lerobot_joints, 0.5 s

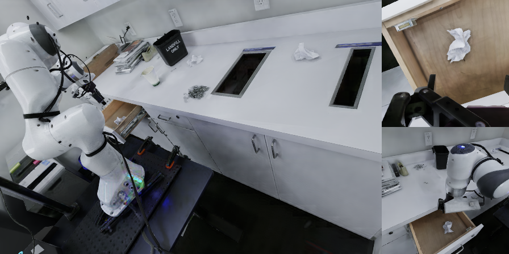R joints 49 34 14 -100 -11 132 92, 324 583 51, -1 0 -100, 43 90 0, 88. Camera -34 -662 540, 42 62 -66, 50 -77 -40
{"j1.pos": 49.0, "j2.pos": 33.7, "j3.pos": 13.5, "j4.pos": -99.7, "j5.pos": -11.1, "j6.pos": 132.3, "j7.pos": 92.0, "grip.pos": 100}

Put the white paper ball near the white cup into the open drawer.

{"done": true}
